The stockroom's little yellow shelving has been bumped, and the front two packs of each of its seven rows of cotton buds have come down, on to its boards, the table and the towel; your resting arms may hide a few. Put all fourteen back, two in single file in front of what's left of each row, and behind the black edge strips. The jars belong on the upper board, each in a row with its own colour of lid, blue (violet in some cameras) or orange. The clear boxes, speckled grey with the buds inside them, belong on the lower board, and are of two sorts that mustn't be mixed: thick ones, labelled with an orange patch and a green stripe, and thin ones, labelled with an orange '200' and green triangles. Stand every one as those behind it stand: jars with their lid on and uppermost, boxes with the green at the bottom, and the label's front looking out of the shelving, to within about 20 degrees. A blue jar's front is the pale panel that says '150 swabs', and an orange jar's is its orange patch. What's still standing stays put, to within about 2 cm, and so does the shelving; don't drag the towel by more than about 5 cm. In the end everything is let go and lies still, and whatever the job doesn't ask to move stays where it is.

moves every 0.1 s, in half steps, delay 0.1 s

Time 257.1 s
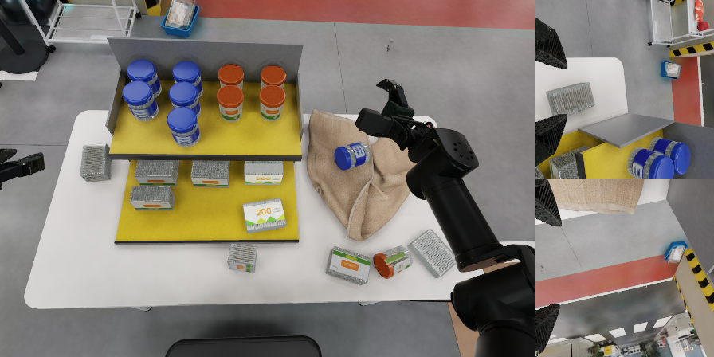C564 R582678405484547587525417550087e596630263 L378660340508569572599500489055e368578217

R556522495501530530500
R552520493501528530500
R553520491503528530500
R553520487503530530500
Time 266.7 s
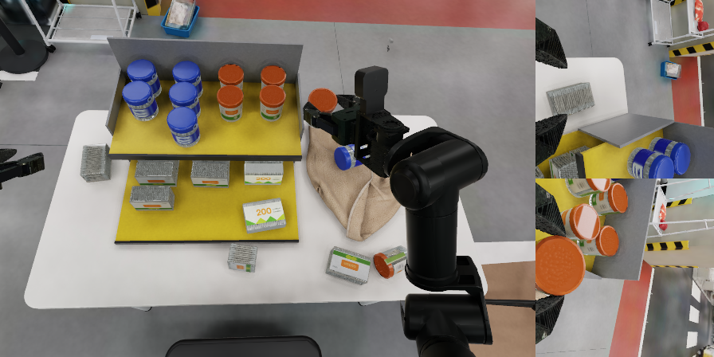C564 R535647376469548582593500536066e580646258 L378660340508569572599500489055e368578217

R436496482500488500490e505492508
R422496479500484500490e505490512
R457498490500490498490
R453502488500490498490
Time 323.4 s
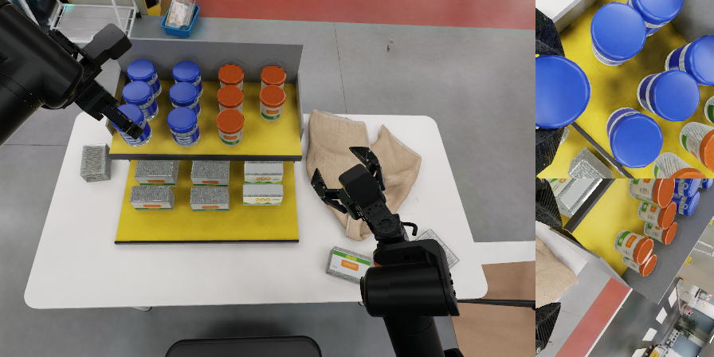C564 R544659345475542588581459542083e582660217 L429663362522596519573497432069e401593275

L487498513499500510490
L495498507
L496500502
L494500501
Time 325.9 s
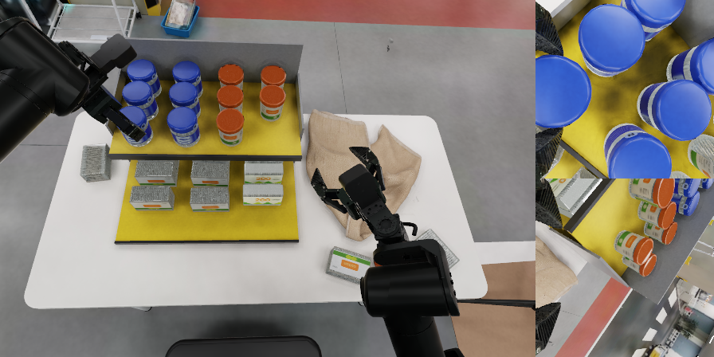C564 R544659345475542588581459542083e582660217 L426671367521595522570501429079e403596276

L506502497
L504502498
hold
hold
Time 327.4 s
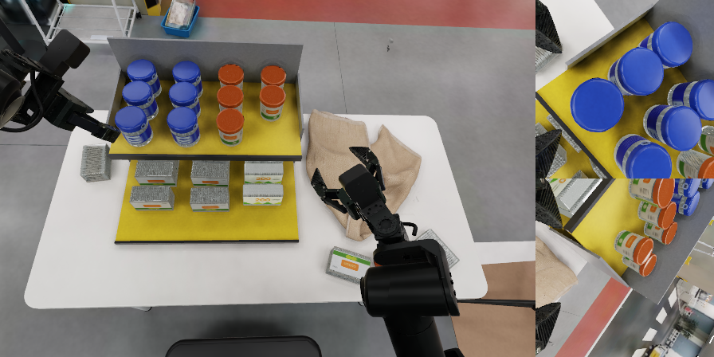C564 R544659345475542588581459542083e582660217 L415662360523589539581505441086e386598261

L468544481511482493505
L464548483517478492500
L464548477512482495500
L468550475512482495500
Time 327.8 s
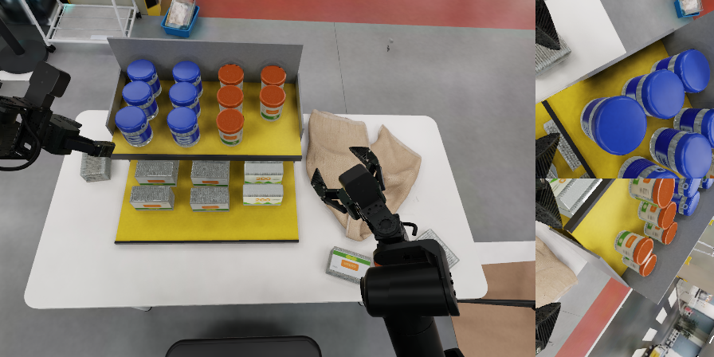C564 R544659345475542588581459542083e582660217 L408670357521583552588506454091e378605248

L466552479517476492500
L466552475510480495500
L472554475510480497500
L470554483520474494500
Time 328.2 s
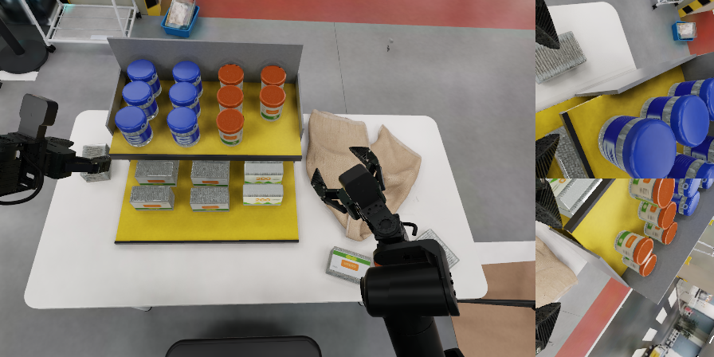C564 R544659345475542588581459542083e582660217 L402678355515574565595507470092e373608236

L476552474510484497500
L479558470508484497500
L474550484518474494500
L471574467516470495500
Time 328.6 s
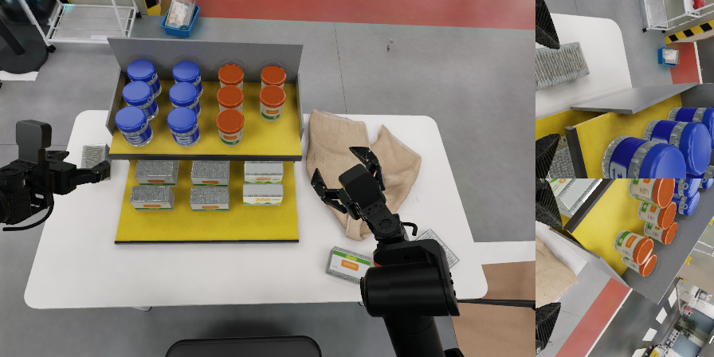C564 R544659345475542588581459542083e582660217 L397685353508566575599506484092e371609229

L479570464514474495500
L487552471508482497500
L490542477506486497500
L489530485510486497500
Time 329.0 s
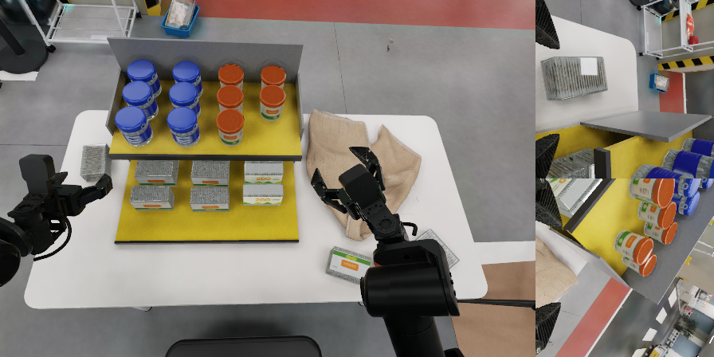C564 R544659345475542588581459542083e582660217 L393695348497558581600503501092e371613225

L488534483506486499500
L493530485504490500500
L495518492504494500500
L491516491502494500500
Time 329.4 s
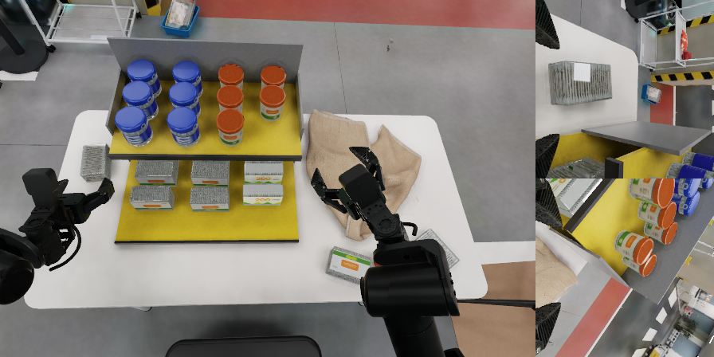C564 R544659345475542588581459542083e582660217 L391700346491553584599502510092e372617224

L493516491504494500500
L493518491504492500500
L493522489502492500500
L495516490502494500500
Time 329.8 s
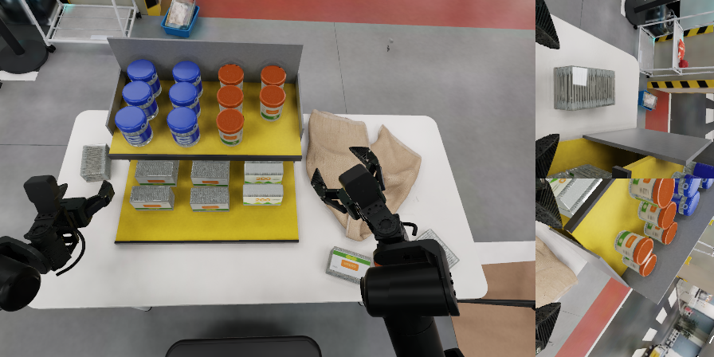C564 R544659345475542588581459542083e582660217 L390702345487551585599500514092e373619224

L495510492
L498506496
hold
hold
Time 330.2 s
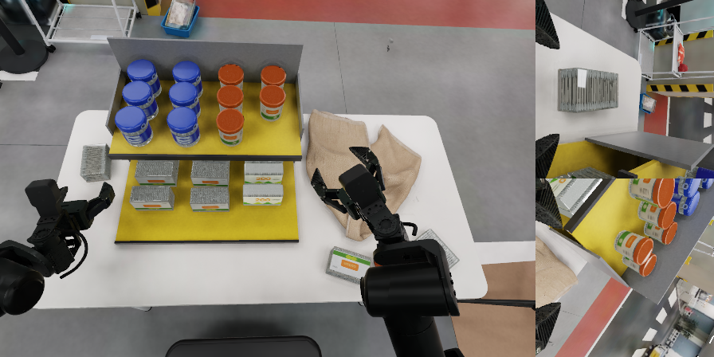C564 R544659345475542588581459542083e582660217 L389703344486551585599500516092e374621224

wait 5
L497508514
L497518528
L496522539
L494520539
L494512527502500500500
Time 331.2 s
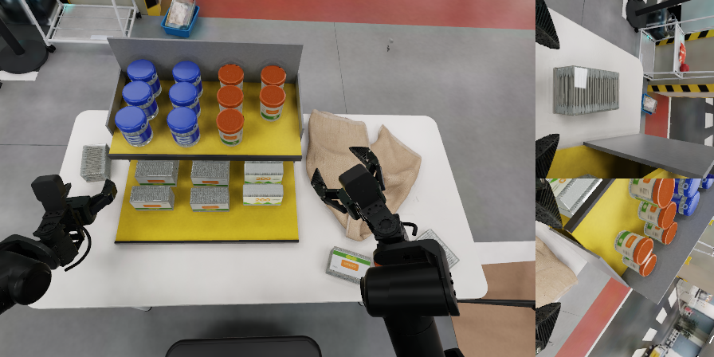C564 R544659345475542588581459542083e582660217 L388708351486551585599500516092e377625227

L494510523
L496512522
L496510522
L498508518
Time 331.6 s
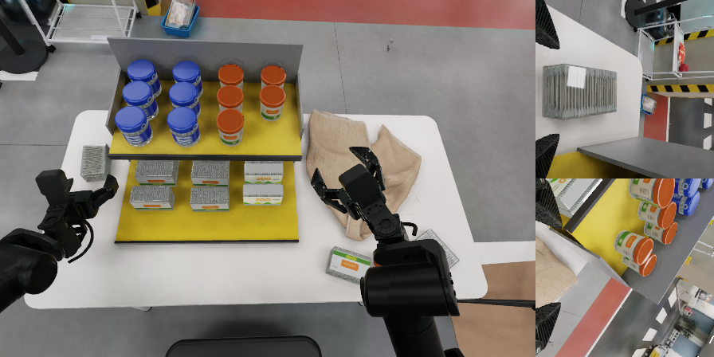C564 R544659345475542588581459542083e582660217 L388710354486550585599500516092e379628229

L497508514
L499508514
L499504512
L499504510
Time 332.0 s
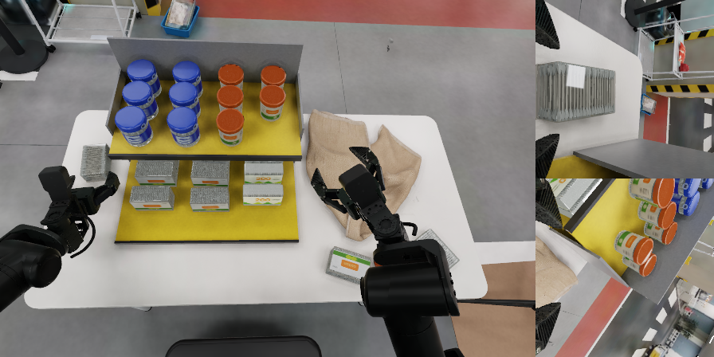C564 R544659345475542588581459542083e582660217 L387711357486550585599500517092e381631232

L499504510
L499504508500502500460
L501502506500502500460
L498502502500500500460
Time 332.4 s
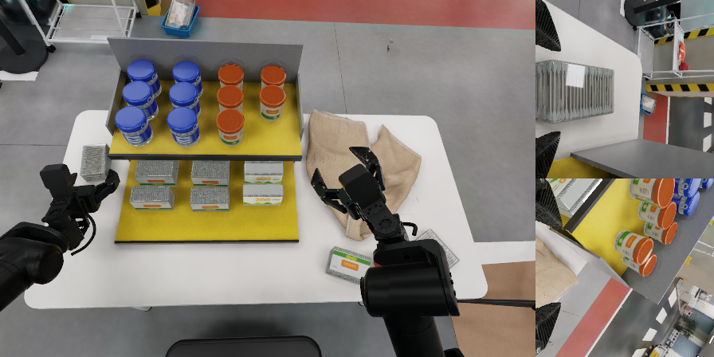C564 R544659345475542588581459542083e582660217 L387712359486550585599501516072e382631233

L502500502500500500460
L502500500500500500460
L502500500500500500460
L502500500500500500460
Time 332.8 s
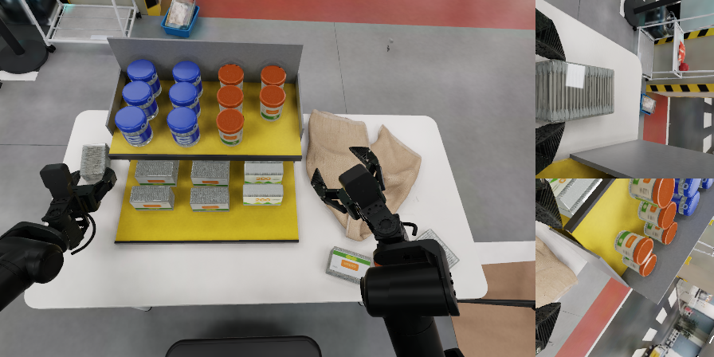C564 R544659345475542588581459542083e582660217 L387712359486550585599501516068e382631233

hold
L502478500
L502456500
L502428498501502492490
L503410494503502484490
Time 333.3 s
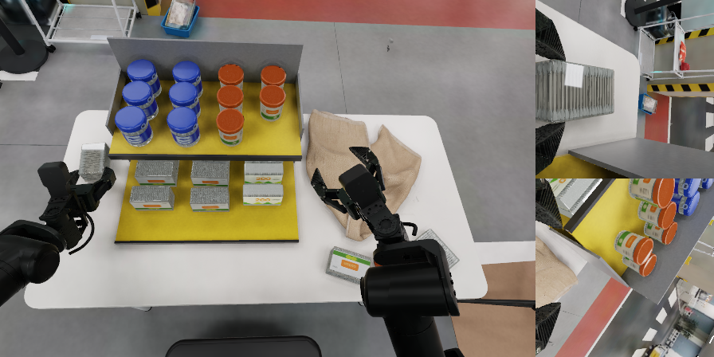C564 R544659345475542588581459542083e582660217 L388706358487551585599498516068e378626231

L508400483502504474490
L518404472499506466490
L519406468499506464490
L519410470500506462490
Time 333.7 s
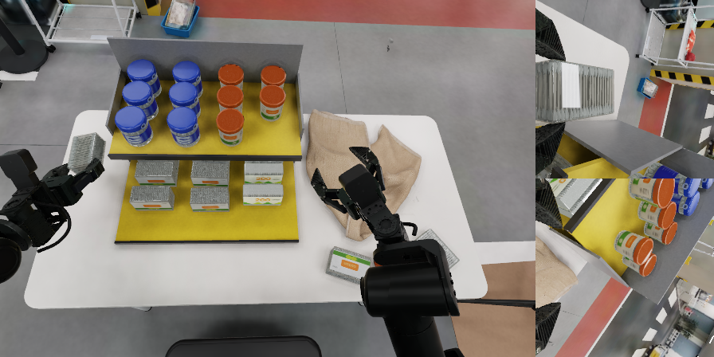C564 R544659345475542588581459542083e582660217 L391688353502554584596475513068e371612224

L519418470500506462490
L515424470499506464490
L523432472499506464490
L529438471499504464490
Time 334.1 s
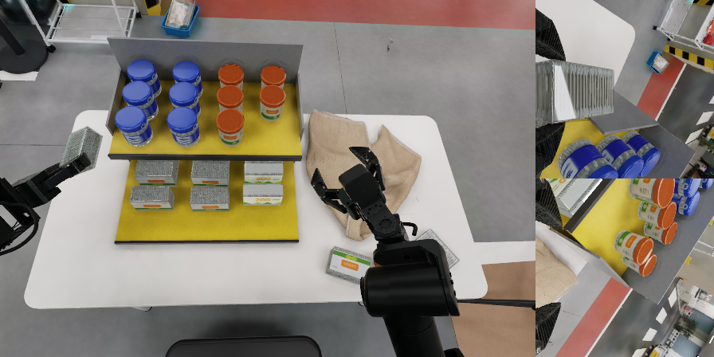C564 R544659345475542588581459542083e582660217 L395675347519552584587452510068e367599219

L539446470497504462490
L541454468497506462490
L545458468497506462490
L545464466497504462490
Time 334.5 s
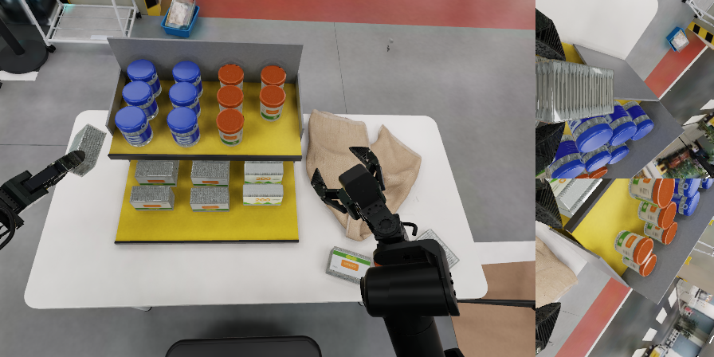C564 R544659345475542588581459542083e582660217 L403664341536546581570429509069e367589215

L549470463497506462490
L549476461495506464490e502472498
L546478460495506462490e502476500
L550482457493506463490
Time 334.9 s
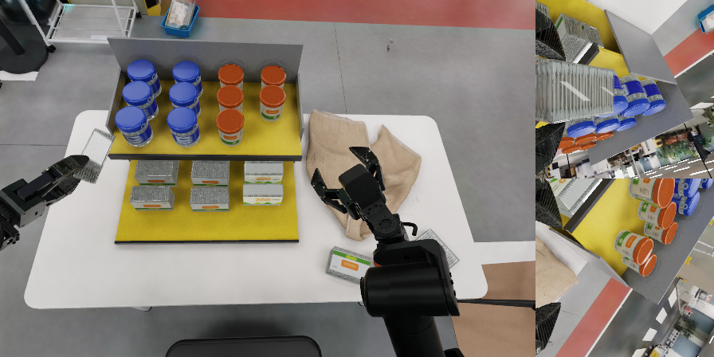C564 R544659345475542588581459542083e582660217 L415657332552534578545411509069e367584214

L548484457493506463490
L550484457493506463490
L548486455493506463490
L548484453493506463490
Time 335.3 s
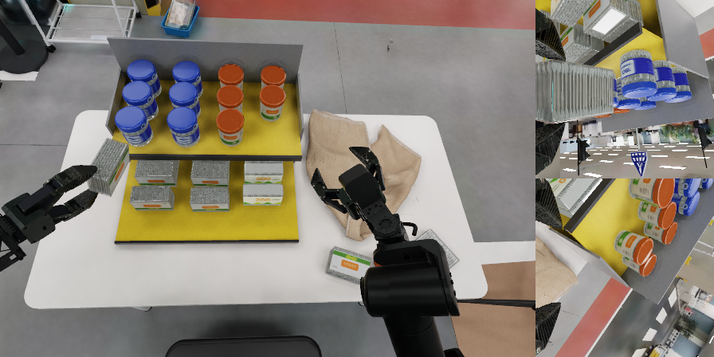C564 R544659345475542588581459542083e582660217 L424654325562524575523403512069e367583213

L546484454491504463490
L548482453490504461490
L546482454492506461490
L540486458493506465490
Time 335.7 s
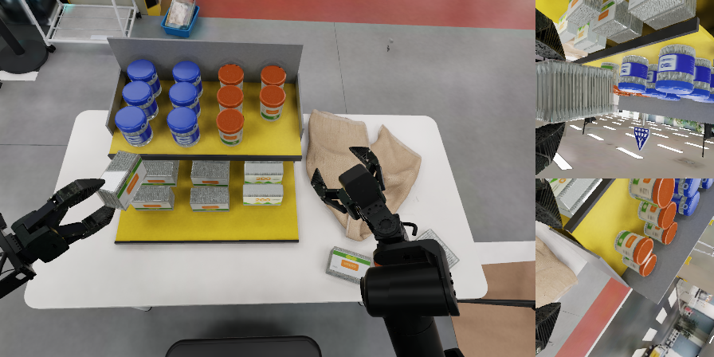C564 R544659345475542588581459542083e582660217 L434650315570510571496401517069e367584213

L525492472494504476490
L520492478494502482490
L520488480496502482490
L522490478496502482490
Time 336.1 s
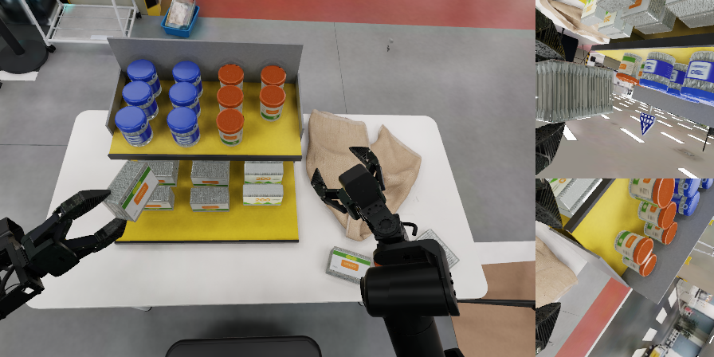C564 R544659345475542588581459542083e582660217 L439648309573500569480404521069e367586214

L516492482497502486490
L509496489497500492490
L505496493497500492490
L507494491497500492490
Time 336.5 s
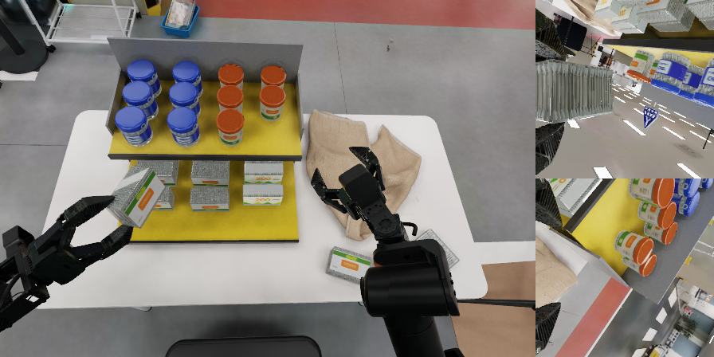C564 R544659345475542588581459542083e582660217 L442647306573495568472407524069e367588214

L509494491499500490490
L509494489499502490490
L511496489497502490490
L504498496
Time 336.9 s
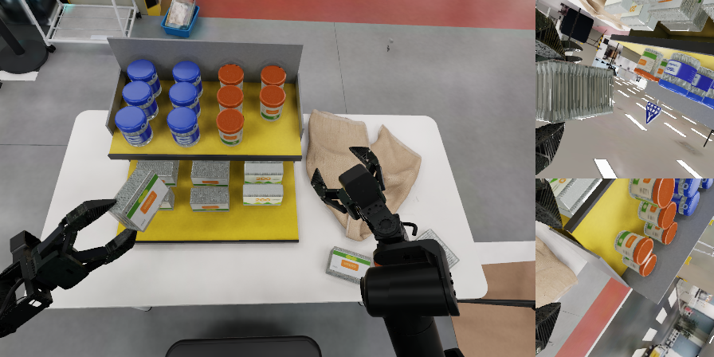C564 R544659345475542588581459542083e582660216 L444646304574492567467409525069e367589214

hold
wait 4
R489506489504502504500 L517506508498500504490
R480510478511504507500 L534514517497500506490
R468520461515504511494 L552516523495500507490
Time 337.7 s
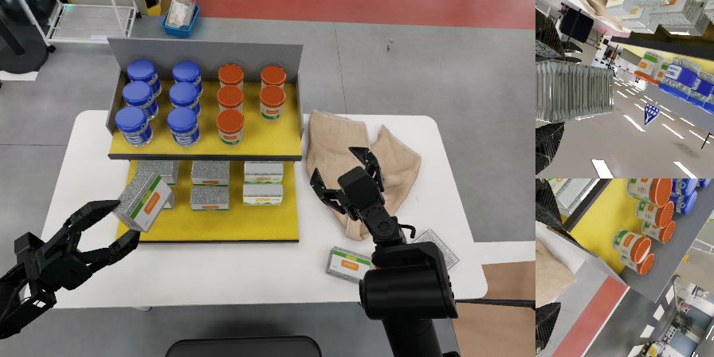C564 R543659345476538589581458540083e581660213 L446647305573494568468409527069e367590214

R468524453517506512494 L561518531493500509490
R478526462511506509495 L546508520497500506490
R476530462509506509493e504484439 L544504522497500506490
R472522460515506511495e512478437 L555516527493500511490
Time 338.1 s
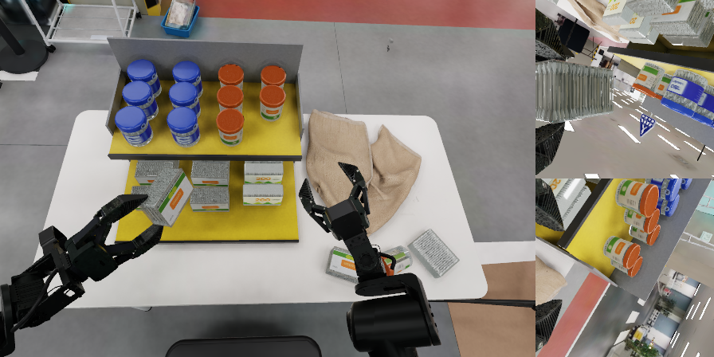C564 R538661338478525594586460531078e575660197 L456652309573502568473409531069e367596216

R465532451515504511500 L565512528493500511490
R465534451515504513495 L567510528491498511490
R466532453515504515500e508480459 L567508530489498511490
R468532455515506515500e516484474 L571506528489500511490
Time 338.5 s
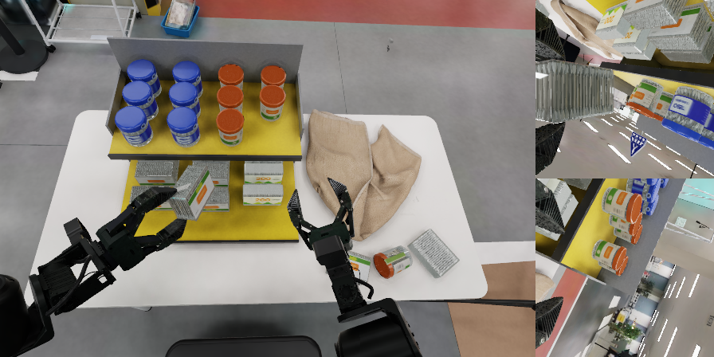C564 R531663329481507598591465520072e576656185 L470657315571516568482410540069e368605219

R477526470507502507500 L544498518495500507490
R474524474509500507500 L544494518491498507490
R469510473517504512500 L553506527483496514490
R463526467515504515500e499506510 L569492526485498511490
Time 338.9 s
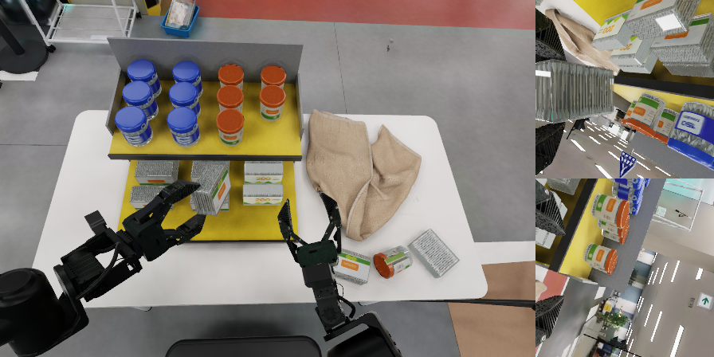C564 R527665324483497598594469515071e577655183 L478660319569527567488413547069e371614223

R455524468520504518500e496512524 L569490528481498510490e550594540
R447520471524502518500 L571490528475496512490e569604552
R460520480513502513500 L550486519482496506490
R462516481511504513500 L550478515484498505490
